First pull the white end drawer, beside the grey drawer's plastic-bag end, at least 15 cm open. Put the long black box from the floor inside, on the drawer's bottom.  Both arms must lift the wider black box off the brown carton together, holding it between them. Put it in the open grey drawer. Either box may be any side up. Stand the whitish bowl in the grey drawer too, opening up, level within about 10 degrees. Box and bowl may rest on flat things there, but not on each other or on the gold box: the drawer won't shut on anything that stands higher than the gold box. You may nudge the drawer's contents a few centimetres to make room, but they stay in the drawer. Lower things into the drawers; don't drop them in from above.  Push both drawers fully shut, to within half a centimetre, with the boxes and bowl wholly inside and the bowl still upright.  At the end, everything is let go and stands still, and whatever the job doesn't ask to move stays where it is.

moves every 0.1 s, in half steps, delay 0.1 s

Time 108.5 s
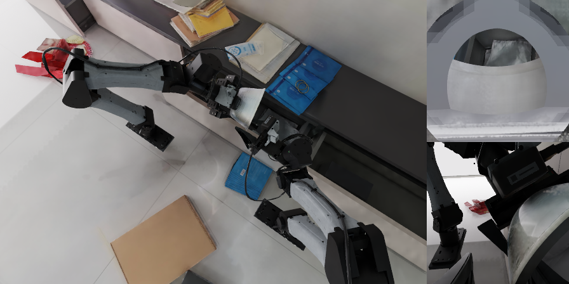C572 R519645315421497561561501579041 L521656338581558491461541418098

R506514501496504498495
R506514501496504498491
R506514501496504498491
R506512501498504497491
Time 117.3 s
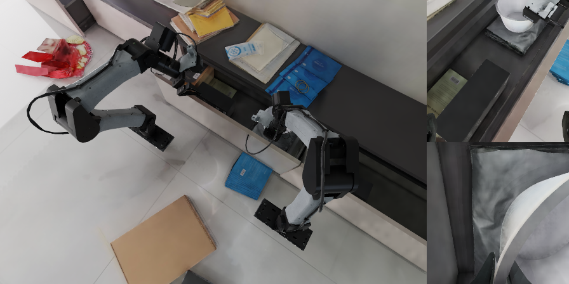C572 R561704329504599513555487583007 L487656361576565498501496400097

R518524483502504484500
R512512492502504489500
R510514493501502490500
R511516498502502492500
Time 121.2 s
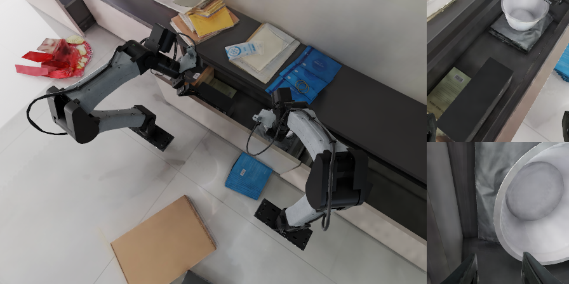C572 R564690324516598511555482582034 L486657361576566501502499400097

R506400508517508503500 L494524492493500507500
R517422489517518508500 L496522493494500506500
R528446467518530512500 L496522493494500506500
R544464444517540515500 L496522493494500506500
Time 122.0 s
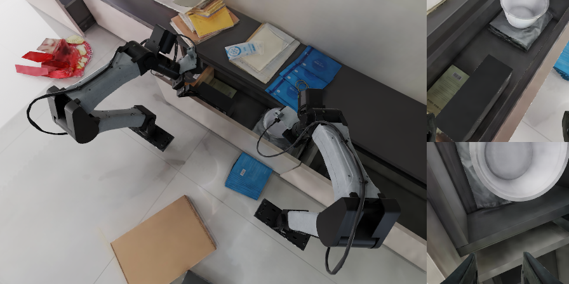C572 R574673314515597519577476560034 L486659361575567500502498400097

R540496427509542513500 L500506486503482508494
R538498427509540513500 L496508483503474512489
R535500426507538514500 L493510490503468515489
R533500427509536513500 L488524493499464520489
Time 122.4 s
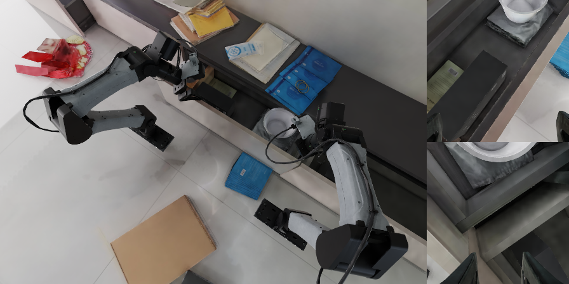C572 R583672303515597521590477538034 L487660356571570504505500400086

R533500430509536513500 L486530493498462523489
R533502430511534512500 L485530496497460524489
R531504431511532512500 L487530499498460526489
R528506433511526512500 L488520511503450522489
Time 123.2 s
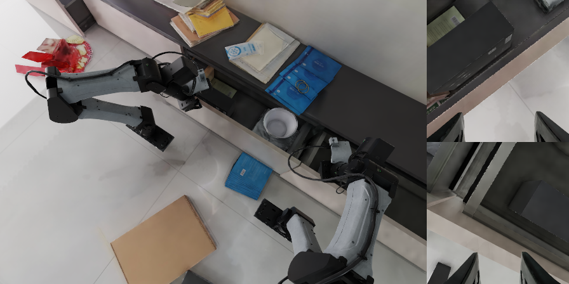C572 R599670281517595525599484494031 L484670349545587520534504406053

R522512435515520512491 L506486501509460506489
R522516435515520512489 L509488499508460504489
R523518437518520512493 L509490496506462506489
R523520441516518513492 L514490496507464503489
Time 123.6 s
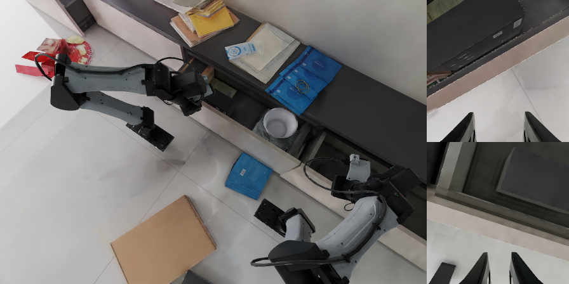C572 R605671270518595527596489475017 L483673346534590527545510411038

R522518447518516512495 L518490495504468499489
R527510453517514508500 L518502498506474498489
R534498458517514501500 L516514499504478499489
R532514462516514499495 L518526502505484497489
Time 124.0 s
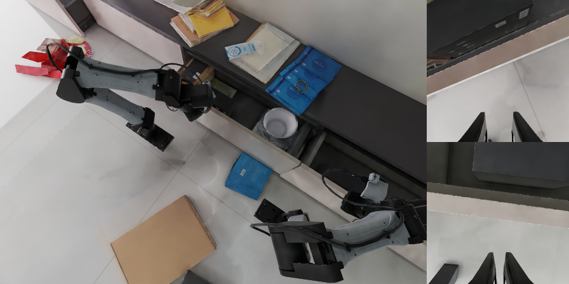C572 R613673256518594530589498455009 L483676343523592532555514418019

R535530462513516498495 L522536504505488497491
R530554477511512498500 L501554512505492504493
R514576493508508502500 L486564519503496512495
R498560504508502504500 L483546518505498511495
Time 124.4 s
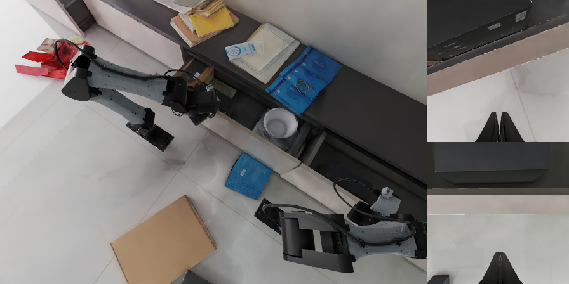C572 R620677250524592531583497444000 L487682342523592532559513420005

R491554508506500506500 L496538515503500505500
R494552509 L506534513502500499500
R489556509504500502500 L506536513502500499500
R483550511 L502532511500500500504
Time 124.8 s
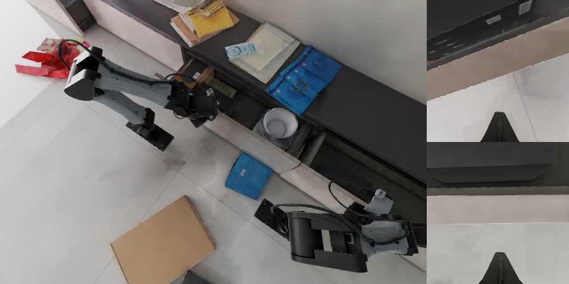C572 R622687249524592531582497443000 L487690343523592533559514420000

R485540510 L504528509
R485536510 L504522509
R487532509501498504500 L501520509501500502500
R484528508 L498516508
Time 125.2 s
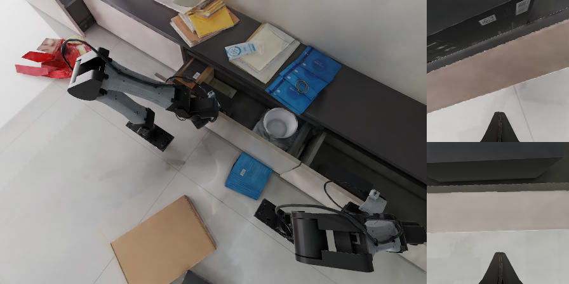C572 R622692250525592531582497443000 L488694343524592532559513420000

R478514507502498506500 L491506508
R473504506503496508500 L485496510503498508500
R476502507504496507500 L487494509502498506500
R487500506 L495492511
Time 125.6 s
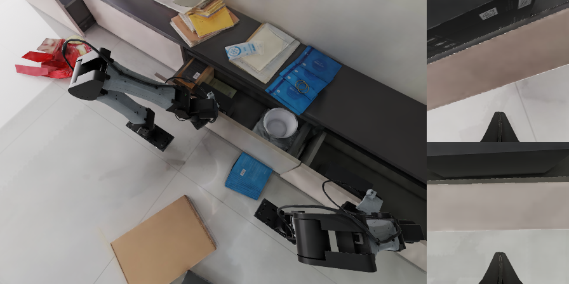C572 R620694250521593531582501443000 L486695343522592532558514420000

R494498506 L504490509
R493498507 L504490509
R493498507 L506490508
R493498507 L506490508
R493498507 L504490509
R493498507 L504490509
R493498507 L504490509
R493498507 L506490508
R493500504 L506490508
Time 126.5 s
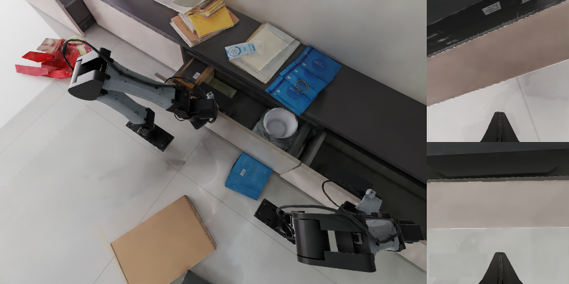C572 R620693250521592532583501443000 L486695344521592532558515420000

R492504503 L504490507
R492506503 L504490507
R493506500 L504490507
R503506519504500499500 L517486522507498496500
R513508537509502499500 L532484537510498493500
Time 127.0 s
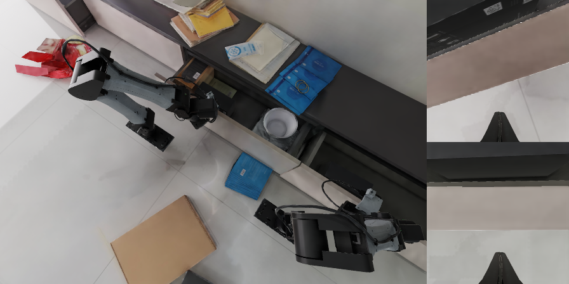C572 R620693251521592533583501444000 L486695344520592532558515420000

R526504545511502498500 L542482544513500491500
R527502544512504499500 L546484547513502491500
R531506557521506496500 L539492555521504491500
R539508577533504488500 L536502565528504491500
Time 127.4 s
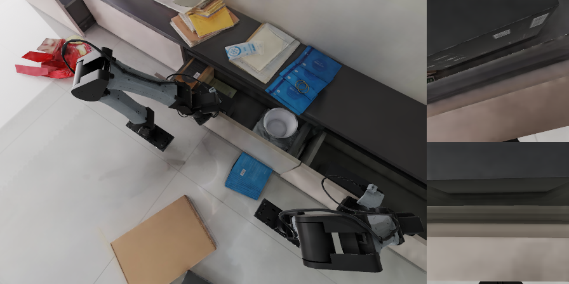C572 R623693255524590536584500445000 L489695348523591535560515421000

R541504593540502485500 L542498580534500487500
R534498598545500489500 L536496586540498488500
R530496595547500491500 L533494589543496488500
R529498594545498492500 L531494590544496490500
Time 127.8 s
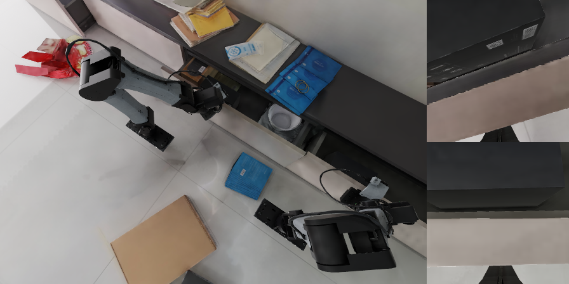C572 R632694266536581546582495443000 L497695356533584542560515421000

R514498575537498497500 L517496573535496496500
R512498572535496498500 L515496569534496497500
R516502571535498496500 L516498571534496494500
R526506579536498493500 L521504578536496493500
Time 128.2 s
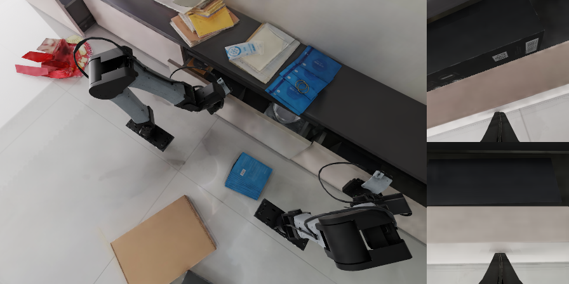C572 R640693278545565561582496443000 L505694368543571556562522425000

R531502583536496493500 L522502584538494492500
R529504565523500499500 L522506579534492497500
R528506549513502506500 L520508576529490500500
R530500538508506504500 L524504561519494499500
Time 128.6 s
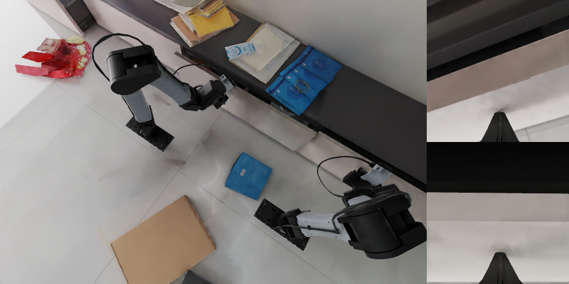C572 R645695289548552570583498444000 L511695379549556566565526429000

R535492534504506499500 L537492548514500496500
R534488537505504497500 L539482541510502493500
R534486537506504494500 L538480539507502493500
R534488537506504494500 L537480538507502493500
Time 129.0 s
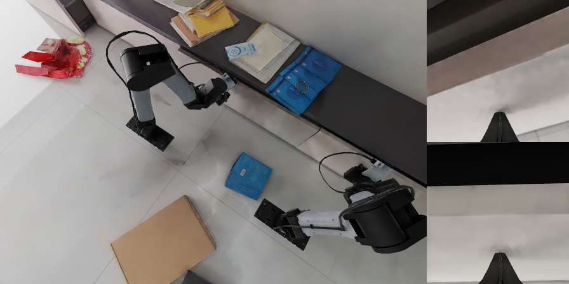C572 R648696293548552571582501443000 L514697384548553569565531431000

R533488535505504497500 L536480536507500493500
R529488529505502497500 L532480529507500493500
R527488525505502497500 L531480528506500491500
R527488525504504495500 L529482526506500491500
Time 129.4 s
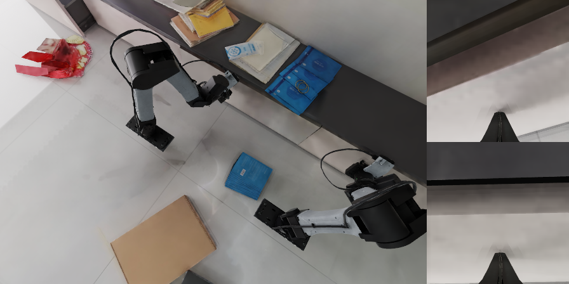C572 R650696296548551571583501444000 L516697388549552570565532431000

R528488527504504495500 L531484528504500492500
R526488524504504495500 L529484526504500492500
R517490518504502495500 L522482522504498492500
R511488512504500495500 L515480519504494492500
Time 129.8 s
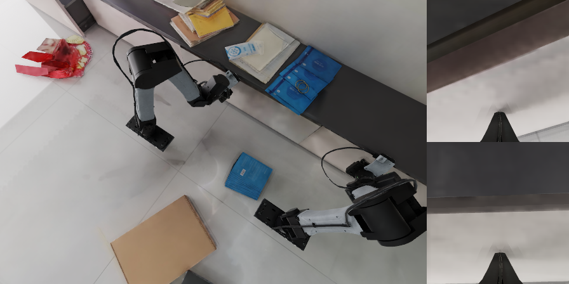C572 R651696297548551571582501443000 L517698388549552570564532431000

R509488513 L512478518504494492500
R509488513 L514478517504494492500
R509488513 L512478518504494492500
R509488513 L512478518504494492500
R509488513 L514478517504494492500
R509488513 L514478517504494492500
R509488513 L512478518504494492500
R509488513 L512478518504494492500
R509488513 L512478518504494492500
R509488513 L512478518504494492500
R509488513 L512478518504494492500
R511488512 L514478517504494492500
R509488513 L514478517504494492500
R509488513 L514478517504494492500
R490492492500496500500 L493482497502492496500
R469494472498494501500 L471484478499490498500
R450484454496492505528 L455474458497490502528
R446472440492494506528 L442470438492492506528
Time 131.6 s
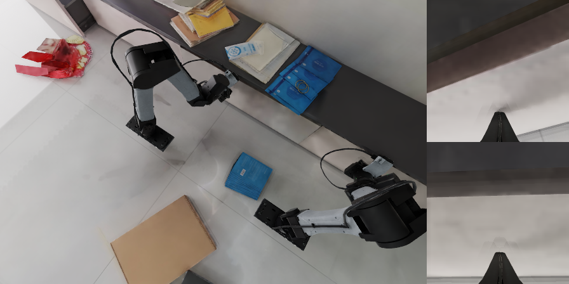C572 R649697297546553571583503444000 L515697389547552571566533432000

R453462445492496503514 L442476431490496507516
R466428446496494493540 L451446430493496500540
R473402441495494489540 L458420427492496496540
R493422461497498485521 L480436448496500491521
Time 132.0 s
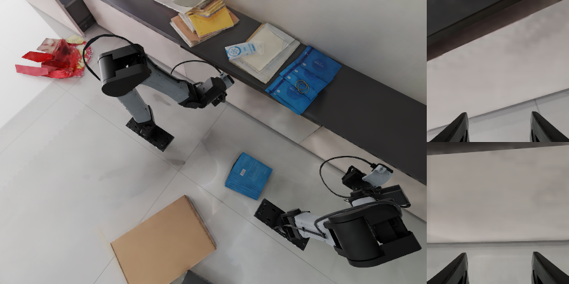C572 R638691284540561568583508445058 L506689378541559569565534432057

R518448488501500480500 L504466478499502484500
R522482500501502487500 L509498492500502493500
R516492499500504493500 L502510489
R511498498 L497514488
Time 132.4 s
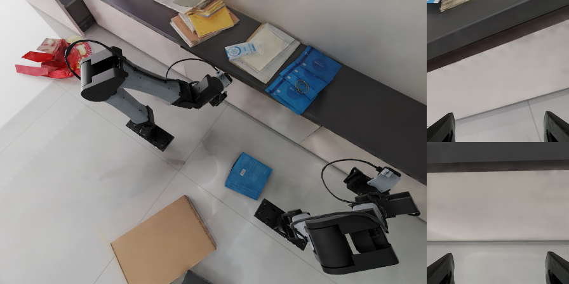C572 R638683281544558569584502445070 L506682374545556569567530432069

R508500497 L498514489
R508500497 L498514489
R508500497 L499514488
R508500497 L498514489
R508500497 L498514489
R508502497 L498514489
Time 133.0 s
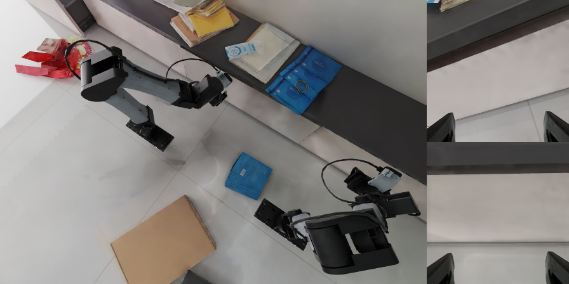C572 R639683281545558568583501445070 L506682374545556569567530432069

R504502499 L498514489
L498514489
L498514489
L496514491
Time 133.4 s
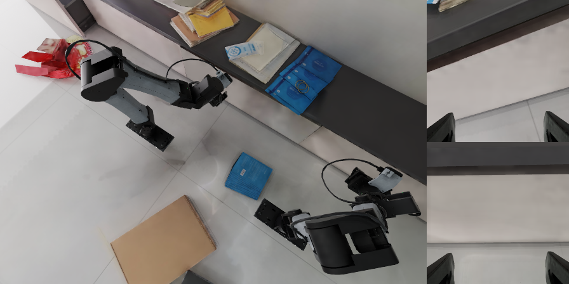C572 R639683281546558568583500444070 L506682374546556569567530432069

L496514493
L495512496
L493512497
L493512497
